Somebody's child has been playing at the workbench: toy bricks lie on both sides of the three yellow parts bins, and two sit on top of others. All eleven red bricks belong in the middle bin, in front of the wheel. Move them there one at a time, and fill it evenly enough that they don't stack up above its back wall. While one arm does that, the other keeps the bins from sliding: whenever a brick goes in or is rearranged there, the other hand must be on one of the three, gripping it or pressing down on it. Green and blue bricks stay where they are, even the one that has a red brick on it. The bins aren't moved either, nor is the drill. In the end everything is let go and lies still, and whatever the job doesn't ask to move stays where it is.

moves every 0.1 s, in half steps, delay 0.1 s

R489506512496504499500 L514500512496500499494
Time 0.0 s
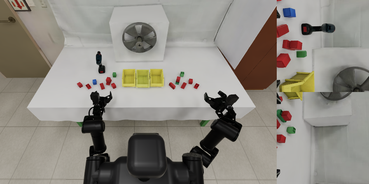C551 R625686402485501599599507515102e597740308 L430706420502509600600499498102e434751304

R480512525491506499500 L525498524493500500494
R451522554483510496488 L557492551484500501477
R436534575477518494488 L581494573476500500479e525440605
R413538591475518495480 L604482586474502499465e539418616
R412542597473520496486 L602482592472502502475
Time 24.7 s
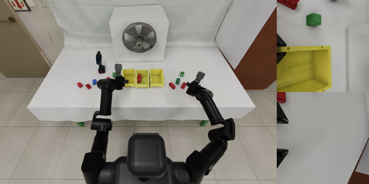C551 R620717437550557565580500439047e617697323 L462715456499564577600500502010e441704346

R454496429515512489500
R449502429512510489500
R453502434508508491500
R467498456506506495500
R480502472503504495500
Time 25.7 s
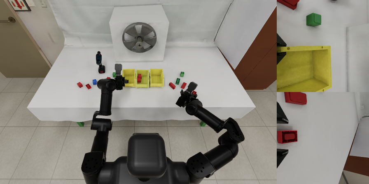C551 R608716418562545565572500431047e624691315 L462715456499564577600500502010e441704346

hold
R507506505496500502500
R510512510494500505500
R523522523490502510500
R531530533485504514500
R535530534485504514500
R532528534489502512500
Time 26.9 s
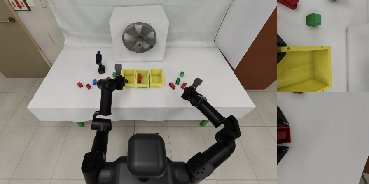C551 R617726428556561556570500429034e621689320 L462715456499564577600500502010e441704346

R500502500500500500470
R500500500500500500470
R500500500500500500470
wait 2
R497486501504498498490
R493472503506498495490
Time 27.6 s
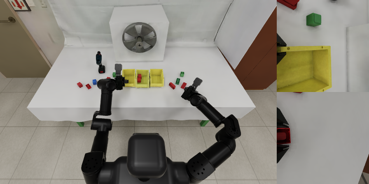C551 R617726428556561556571500429032e621688320 L462715456499564577600500502010e441704346

R460456512512490496490
R428448521516482499490
R396448528519474501490
R382450531519470504490
R375456531517468507490
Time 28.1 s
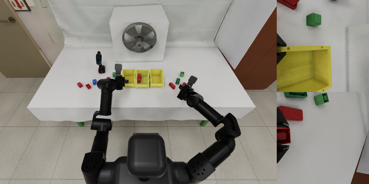C551 R601716432548552570580507440032e620687322 L462715456499564577600500502010e441704346

R376458532516468509490
R375462531513468509490
R375464531509470511490
R372466531507470512490
R374470532504472512490e452512542
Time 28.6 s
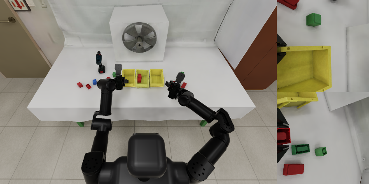C551 R568706440521547586592520467032e613686329 L462715456499564577600500502010e441704346

R376476532498472513490e443512544
R374480532494472515490
R375484531490474515490
R372486531487474513490
R374490532485474511490
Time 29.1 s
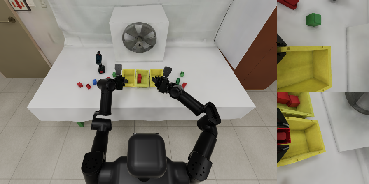C551 R535702448492552585595530491032e597685340 L462715456499564577600500502010e441704346

R375494531486476510490
R391500527488480507490e395484532
R404502524489484505490e397484524
R433500517494492505490
R456498511498496503490
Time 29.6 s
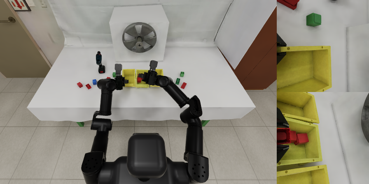C551 R507702455472560575593536505032e573680349 L462715456499564577600500502010e441704346

R483502508
R496500502
hold
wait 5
R502508501497498498490
R502516504492496494490
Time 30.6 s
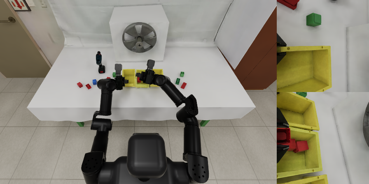C551 R503702456471560574593537506032e567678349 L462715456499564577600500502010e441704346

R499536502492498494490
R497552501493500495490
R499564502
R497558501
R497542498
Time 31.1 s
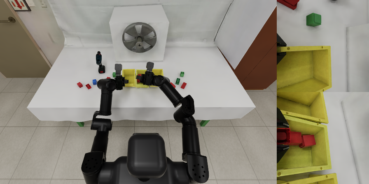C551 R503713457472565571594534505032e563679350 L462715456499564577600500502010e441704346

R499530497
R498514499
R498506499
R497500501500498500514
R497500501502498501505
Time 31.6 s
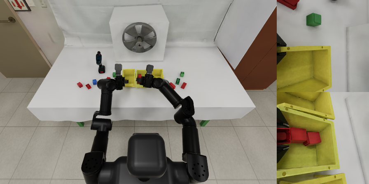C551 R503718456472565570594534506032e565682350 L462715456499564577600500502010e441704346

hold
hold
hold
hold
hold
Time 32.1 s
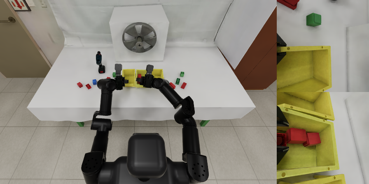C551 R503718456472565571594534506036e565682350 L462715456499564577600500502010e441704346

R499484497
R499466497
R509442494501504498500
R521430490502508497500
R555444484509516494500
R588464481514526490500
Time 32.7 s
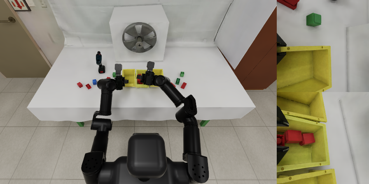C551 R507707455477564573595532502036e568679349 L462715456499564577600500502010e441704346

R608492477513530485500
R611500476514530483500
R613510476514528483500
R618516477512530482500e562546473
R619520475510530482500e555546472
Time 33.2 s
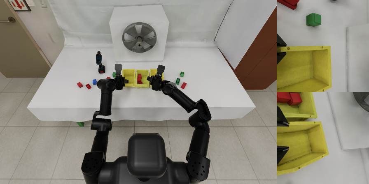C551 R536705449509555583596518478036e589687344 L462715456499564577600500502010e441704346

R615520474510526485500
R622518477509524484505
R622524477507524483505
R623528476506522485500
R622530474505520486500
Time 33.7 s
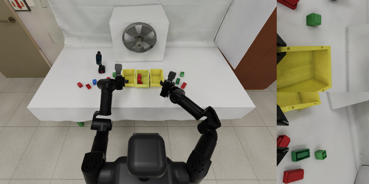C551 R567711443536545582590507457040e603694336 L462715456499564577600500502010e441704346

R611526476503518488500
R594524480502514489500
R565518486500508493500
R540512491501504496500e514512483
R515504496e505512493
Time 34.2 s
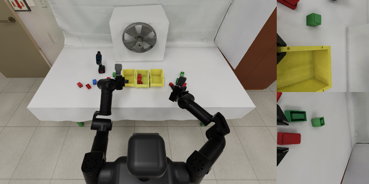C551 R591716439550539577584500446041e613697328 L462715456499564577600500502010e441704346

R504502498
hold
hold
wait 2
R506510509
R512520518
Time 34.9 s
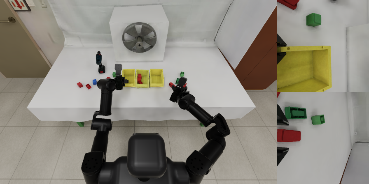C551 R592717439550539578584500446041e613698327 L462715456499564577600500502010e441704346

R520536531
R524548539498502499500
R523542530
R515530520
R507512512500502500460
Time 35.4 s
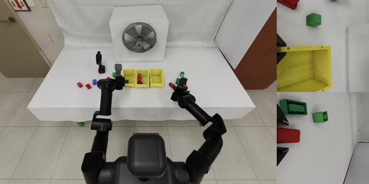C551 R597725446550539577584500446041e610700329 L462715456499564577600500502010e441704346

R501506503500502500460
R498502499500500500470
R500502500500500500470
R500502500500500500470
hold
R500484500
R497466501
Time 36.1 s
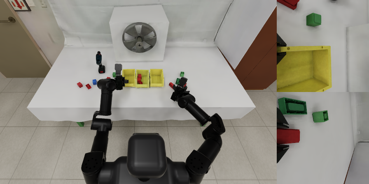C551 R598726447551539577584500445031e609700330 L462715456499564577600500502010e441704346

R462436506500494500490
R430418510503488499490
R395420515503482499490
R382436516501480498490
R372446517503478499490
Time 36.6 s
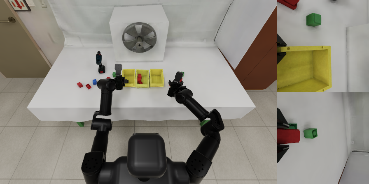C551 R582711449544538581588499453031e605695334 L462715456499564577600500502010e441704346

R374454518504478498490e442498535
R374466518502480497490e435502535
R369470517502480501490
R368476516501482498490
R369484517502482497490
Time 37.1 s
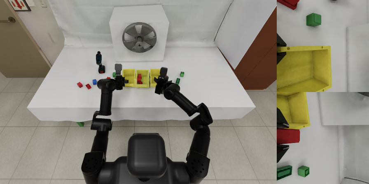C551 R549701453529536589595498470031e589693343 L462715456499564577600500502010e441704346

R365498517501482498490
R368502516501486498490e403502521
R379508514501488498490e405504515
R390516512500490500490
R433512510
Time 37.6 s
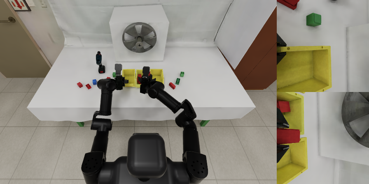C551 R516702457517534592599496483031e568692349 L462715456499564577600500502010e441704346

R455506506500496500490
R482500505
R494498501
hold
hold
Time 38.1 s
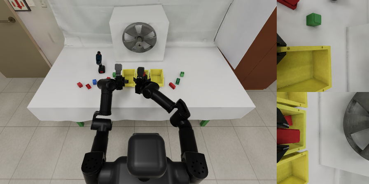C551 R508703458515535593599496485031e560691349 L462715456499564577600500502010e441704346

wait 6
R502508508503502499490
R501516516506504499490
R501538523504504501490
R501554527503504499490
R504562527
R499560523
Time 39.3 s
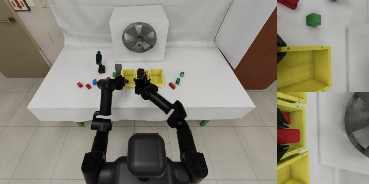C551 R509710464518530594598497482031e555693349 L462715456499564577600500502010e441704346

R501544516
R502528511
R501510506
R502504501
R500500500500500500514
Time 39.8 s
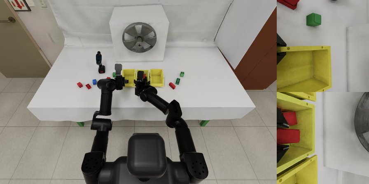C551 R509718467518531594598497482031e551692349 L462715456499564577600500502010e441704346

hold
hold
R500502500500500500495
R500502500500500500495
hold
